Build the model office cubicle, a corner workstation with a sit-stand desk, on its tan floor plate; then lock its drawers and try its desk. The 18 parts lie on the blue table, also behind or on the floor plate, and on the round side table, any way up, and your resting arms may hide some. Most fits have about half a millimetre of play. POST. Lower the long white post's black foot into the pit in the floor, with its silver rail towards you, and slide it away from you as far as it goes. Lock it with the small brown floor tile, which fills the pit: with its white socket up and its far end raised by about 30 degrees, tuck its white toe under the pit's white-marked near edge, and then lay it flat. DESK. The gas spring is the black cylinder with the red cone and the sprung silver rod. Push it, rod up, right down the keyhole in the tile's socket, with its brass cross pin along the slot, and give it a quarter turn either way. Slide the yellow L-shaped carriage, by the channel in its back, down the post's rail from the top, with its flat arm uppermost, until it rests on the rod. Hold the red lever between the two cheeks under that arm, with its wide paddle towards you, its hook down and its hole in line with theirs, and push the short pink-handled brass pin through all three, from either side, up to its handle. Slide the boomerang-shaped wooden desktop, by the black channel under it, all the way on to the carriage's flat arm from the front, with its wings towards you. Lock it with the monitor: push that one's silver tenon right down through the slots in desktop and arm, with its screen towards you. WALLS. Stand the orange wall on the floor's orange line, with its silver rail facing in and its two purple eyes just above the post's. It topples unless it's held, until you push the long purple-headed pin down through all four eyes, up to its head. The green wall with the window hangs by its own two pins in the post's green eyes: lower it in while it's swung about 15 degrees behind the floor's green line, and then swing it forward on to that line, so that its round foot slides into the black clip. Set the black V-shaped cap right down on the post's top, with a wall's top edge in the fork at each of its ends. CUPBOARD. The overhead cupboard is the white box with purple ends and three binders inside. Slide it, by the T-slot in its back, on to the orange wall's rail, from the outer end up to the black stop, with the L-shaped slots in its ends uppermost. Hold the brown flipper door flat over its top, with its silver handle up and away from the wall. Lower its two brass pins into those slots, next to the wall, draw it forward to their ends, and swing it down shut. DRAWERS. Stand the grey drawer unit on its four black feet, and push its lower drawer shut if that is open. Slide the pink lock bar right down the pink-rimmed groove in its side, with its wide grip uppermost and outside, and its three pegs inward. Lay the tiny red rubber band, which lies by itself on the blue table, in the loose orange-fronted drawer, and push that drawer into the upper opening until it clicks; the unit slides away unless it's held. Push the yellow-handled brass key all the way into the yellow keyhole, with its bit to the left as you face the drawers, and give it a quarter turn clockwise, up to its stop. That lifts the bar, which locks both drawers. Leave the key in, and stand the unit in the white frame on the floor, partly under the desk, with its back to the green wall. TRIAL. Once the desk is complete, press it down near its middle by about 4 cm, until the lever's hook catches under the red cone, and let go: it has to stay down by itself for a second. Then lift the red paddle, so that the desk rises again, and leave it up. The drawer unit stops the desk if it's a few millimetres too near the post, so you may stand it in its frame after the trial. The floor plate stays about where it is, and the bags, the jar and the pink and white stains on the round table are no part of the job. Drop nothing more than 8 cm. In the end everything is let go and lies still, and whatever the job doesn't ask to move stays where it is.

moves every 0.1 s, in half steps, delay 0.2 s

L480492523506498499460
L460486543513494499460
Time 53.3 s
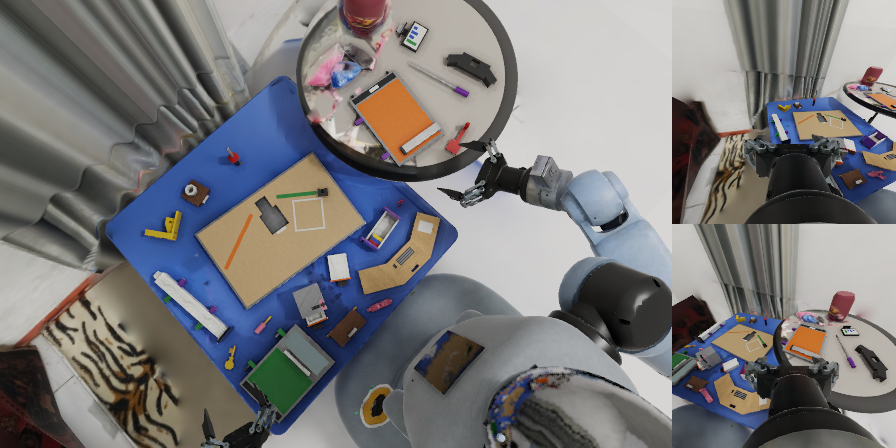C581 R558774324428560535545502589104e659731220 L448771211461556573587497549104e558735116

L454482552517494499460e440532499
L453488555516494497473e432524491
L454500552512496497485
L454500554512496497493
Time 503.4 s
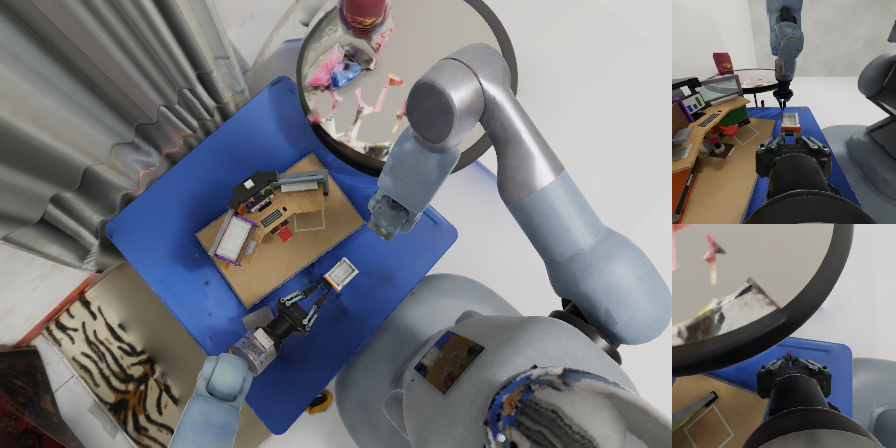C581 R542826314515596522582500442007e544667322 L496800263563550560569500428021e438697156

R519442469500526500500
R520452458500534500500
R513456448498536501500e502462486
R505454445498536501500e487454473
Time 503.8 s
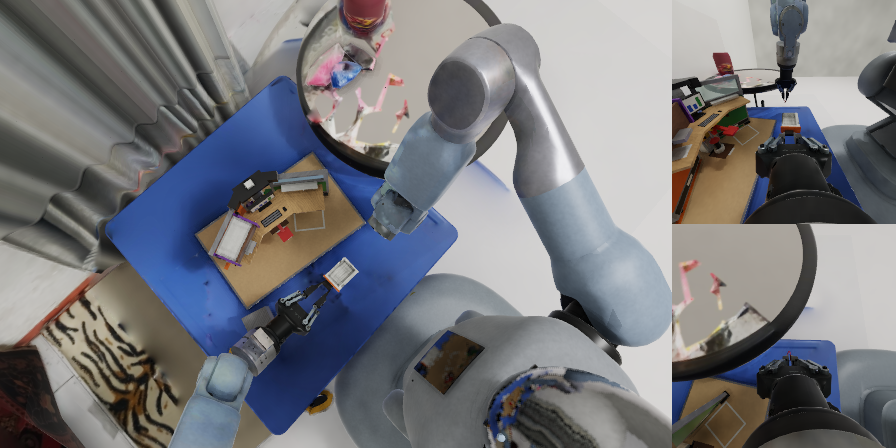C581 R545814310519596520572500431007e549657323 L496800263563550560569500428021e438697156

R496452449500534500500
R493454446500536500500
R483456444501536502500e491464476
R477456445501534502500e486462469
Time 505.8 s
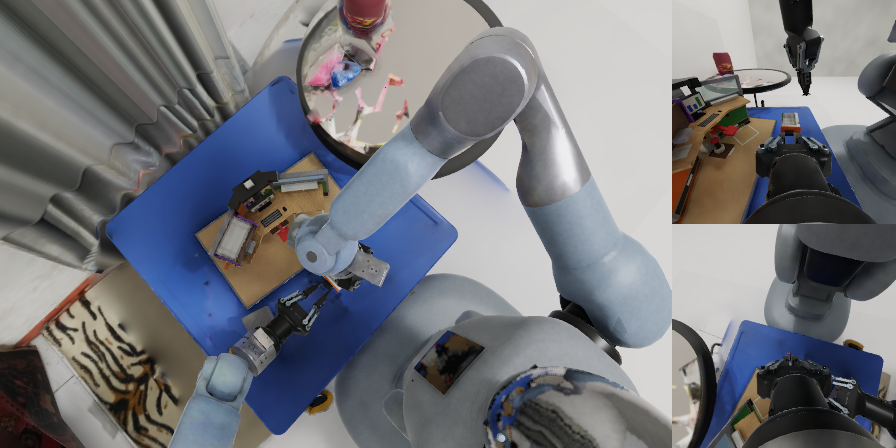C581 R517783266525596489454502411007e547647317 L496800263563550560569500428021e438697156

R459524517500532500500e514562535
R472518511497524499500
R483520506500512500500
R492524506500506500500
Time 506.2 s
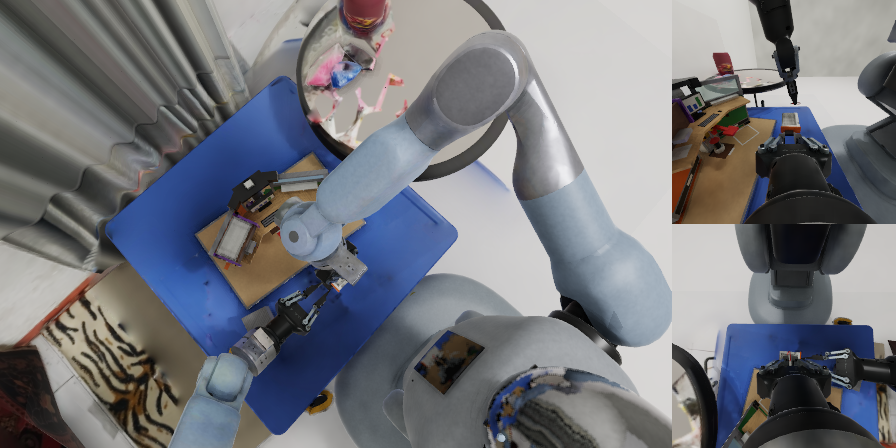C581 R507786268520596483432501426007e548657322 L496800263563550560569500428021e438697156

R497524503e508544518
R498520505500504500500e512546521
R497516499
R496514500
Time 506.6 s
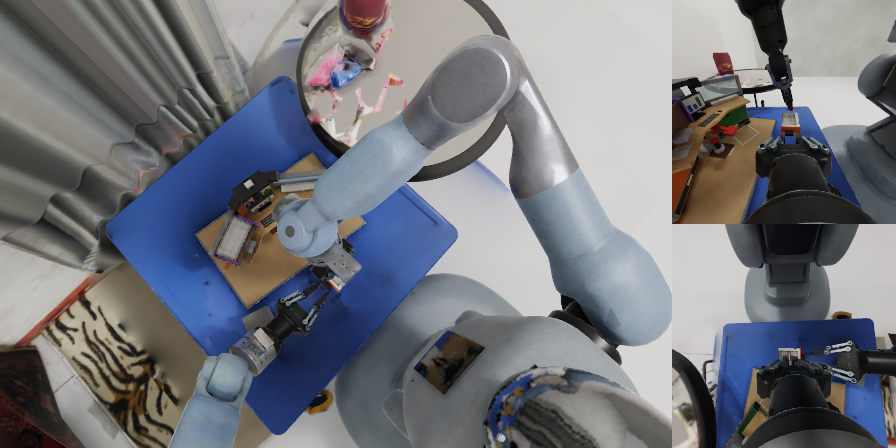C581 R505790269520596482429501429007e548662324 L496800263563550560569500428021e438697156

R496514502
R497514503500502500500e507530510
R499514503e510534513
R498508501
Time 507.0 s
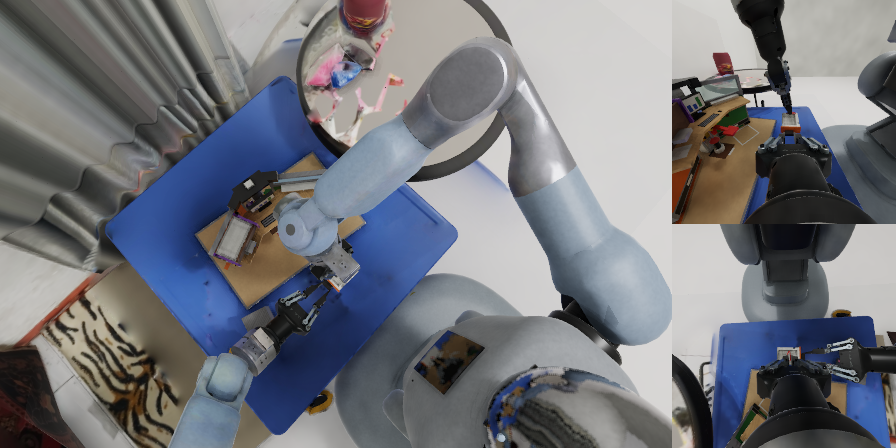C581 R504793269519596481428501430007e549666325 L496800263563550560569500428021e438697156

hold
hold
hold
hold
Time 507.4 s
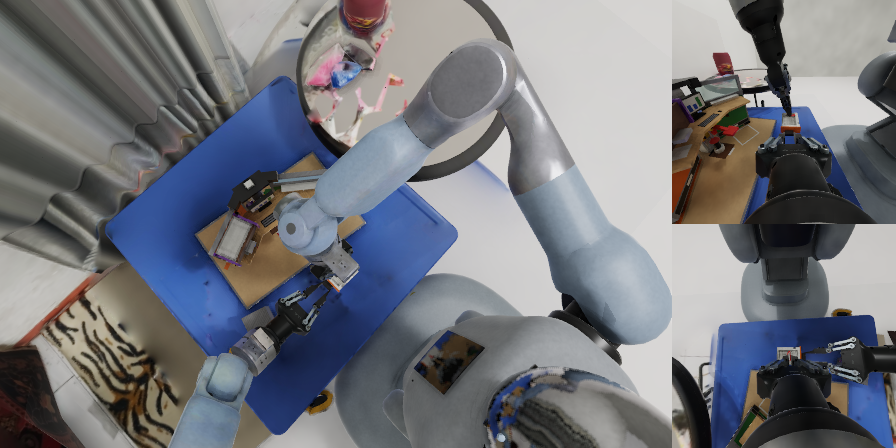C581 R504794269519596481428501431007e550670327 L496800263563550560569500428021e438697156

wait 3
R500508500
R500514500502502499500
R502516499
R502510499e505522506
R503510501e509524509
R501510497
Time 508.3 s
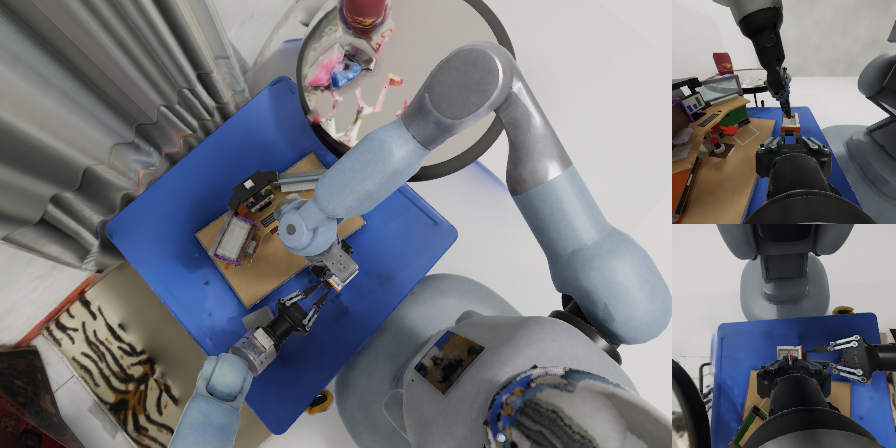C581 R504796269519596482427501431007e549671327 L496800263563550560569500428021e438697156

R500512500
R500512500
R500508500
R501504497e503512503
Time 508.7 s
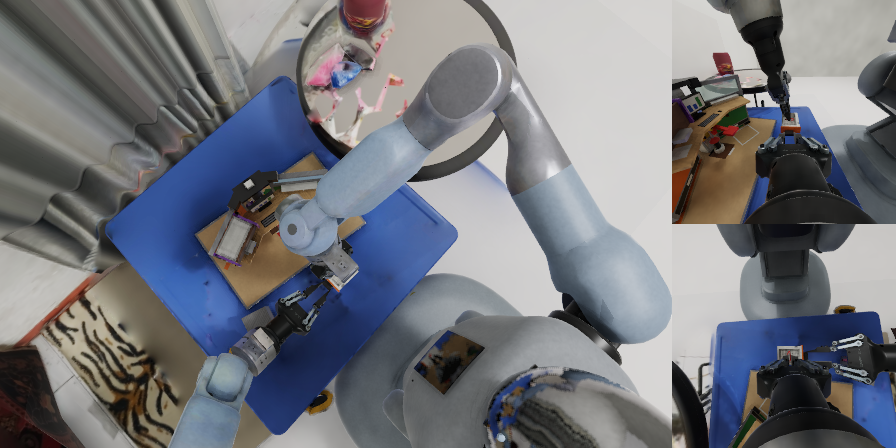C581 R504798269519596482427501432007e550675328 L496800263563550560569500428021e438697156

Re503510503
hold
hold
hold
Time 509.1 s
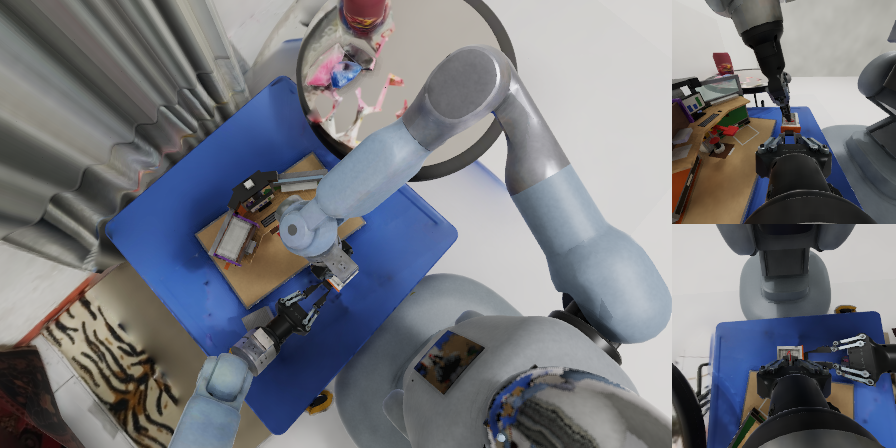C581 R504799269519596482427501431007e550676328 L496800263563550560569500428021e438697156

R500500500501500502514
R500500500501500502509
R502498499500498500506
hold
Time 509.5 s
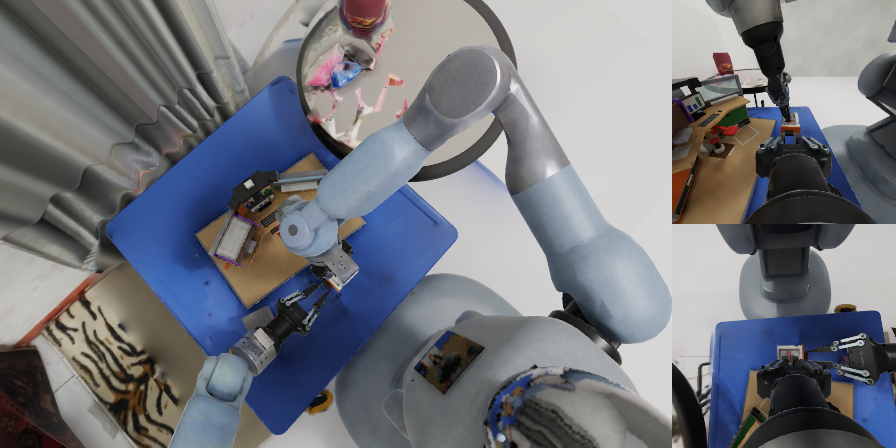C581 R504799269519597482427501432012e550676328 L496800263563550560569500428021e438697156

hold
hold
R496470502 L503500472
R495440503 L506500442
R490426502498502501500 L506500427
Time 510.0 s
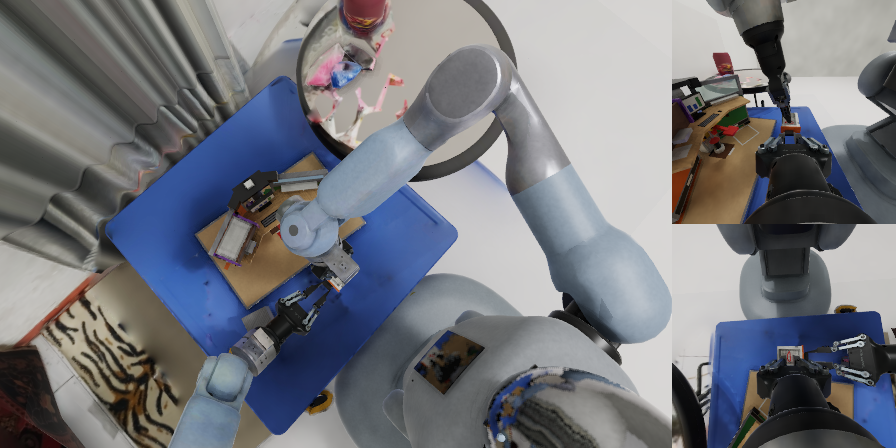C581 R505799269519597482427501431015e550676328 L496800263563550560569500428021e438697156

R490446502501494506540e526484512 L510498430
R490464502501486513540e528494513 L511498429
R496474495500484513540 L512500431e527494435
R494482496500482515537 L511500429e529494434
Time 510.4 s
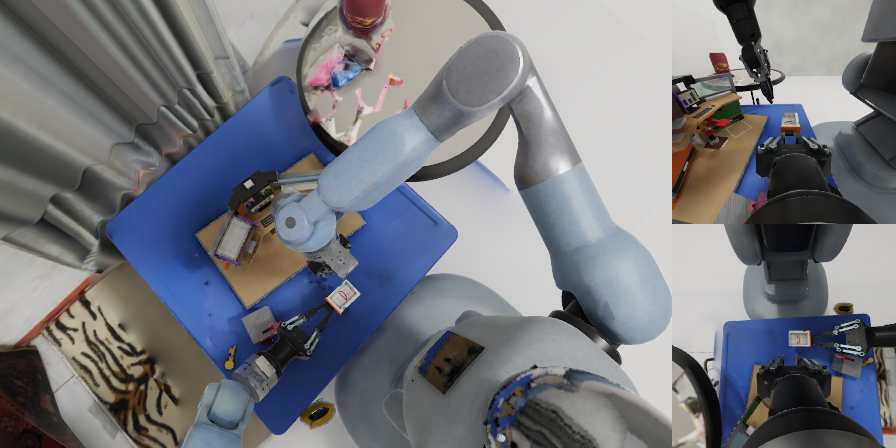C581 R502787271517597483429500429035e554670329 L497800249562550560569501428021e441694145

R488486492502480519525 L511498429
R491488491503482516513 L509498432
R490492487502482514500 L510500430
R483496488501482517500 L511500427
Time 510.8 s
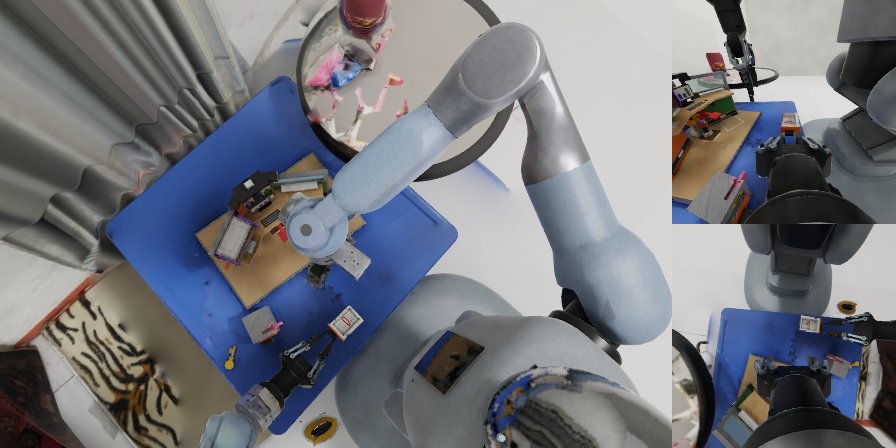C581 R500784271508599486438494422078e558668331 L498800236562550560569501428021e446692134

R485498487501482517500 L511500429
R481502482502478519500 L508500461
R474506477502474523500e505522506 L503500488
R471512471502474523500e503532505
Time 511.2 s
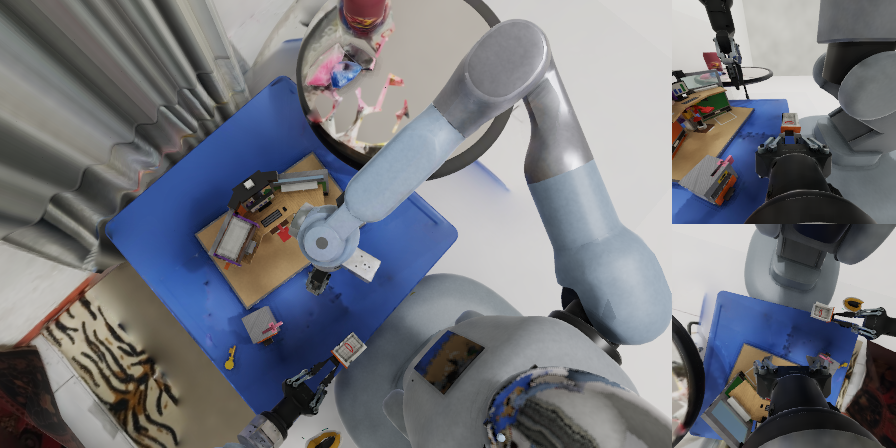C581 R496783269496599489452488413081e559668331 L500801221562550560569500428021e452689125

R473518466502474523500
R468524464502472523500
R470528463501472522500
R468532464504474522500
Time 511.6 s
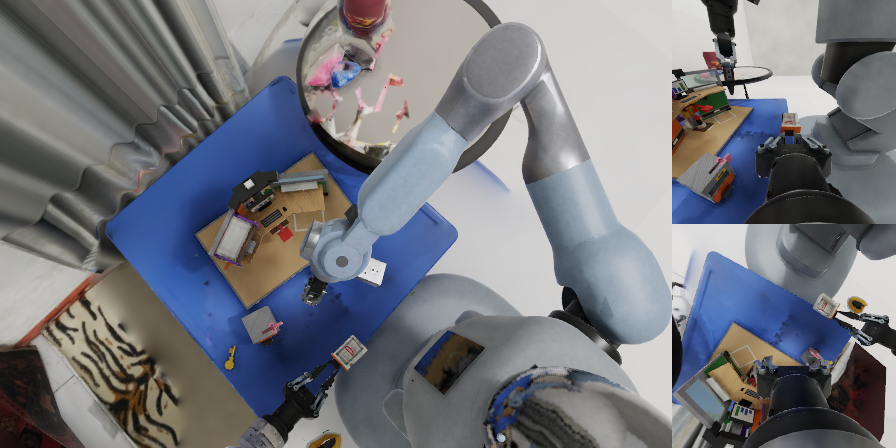C581 R488785264479597489473484405081e559673332 L500801220562550560569500428021e452688124

R467532462504474522500
R467536458501474522500e487548495
R465536463502474523500e489552496 Le506506493
R464538464502474523500 Le506506493
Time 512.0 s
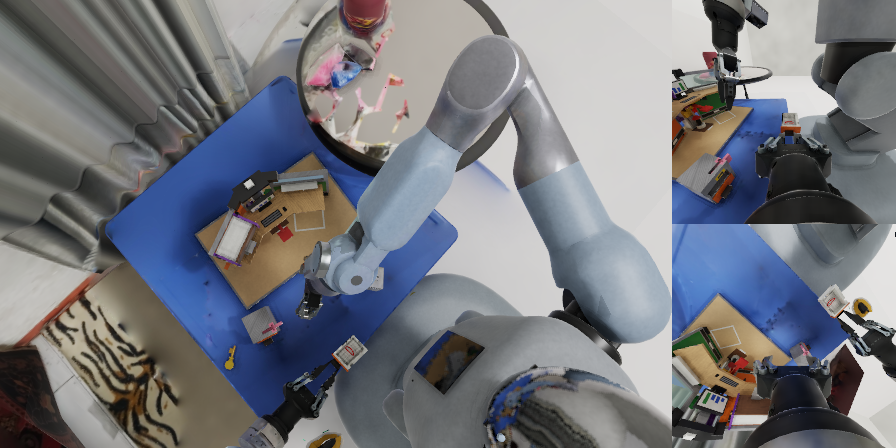C581 R480791257464592487495484401081e556679331 L501800220563550560569500428021e452688124

R464536464504474522500
R463536467504476522500
R468534468503476521500e491544491
R484524483501486511500e501536497
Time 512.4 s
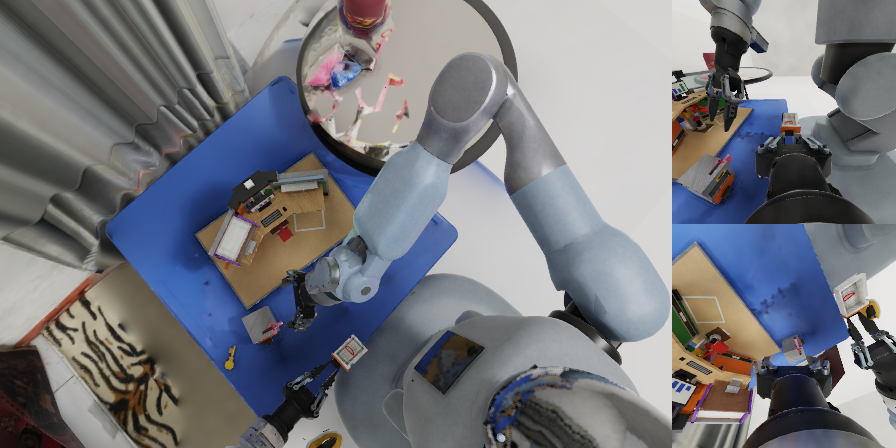C581 R471797250451585481518488402081e553687329 L501800220563549560569500428021e453689123

R485520487500488509500
R477514484502484514500
R482520484501486513500
R490516487502490508500e503526497
